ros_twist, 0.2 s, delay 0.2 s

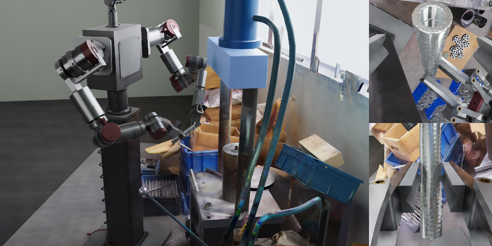R 260 88 255, 10 85 -52, 80 -39 -47, 23. L 304 147 274, 1 -49 -87, 55 -73 41, 82. Camera 936 -1740 1029, -32 88 -34, 94 34 0

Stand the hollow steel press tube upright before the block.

right_twist: {linear: {x: -0.002, y: 0.000, z: 0.001}, angular: {x: -0.03, y: 0.01, z: -0.01}}
right_gripper: {position: 0.000}
left_twist: {linear: {x: 0.000, y: 0.000, z: 0.000}, angular: {x: 0.00, y: 0.00, z: 0.00}}
left_gripper: {position: 0.079}
